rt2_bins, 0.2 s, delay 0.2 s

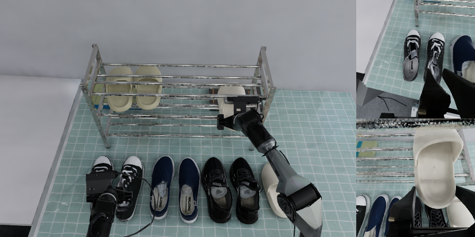R 474 -95 240, 57 2 -82, 4 -100 0, 91. L 213 333 163, 57 14 -81, 15 -99 -7, 32. Camera -191 85 1126, 60 3 -80, 4 -100 0

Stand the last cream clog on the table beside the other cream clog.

0 128 128 127 128 128 128 66 128 128 128 128 128 128 173
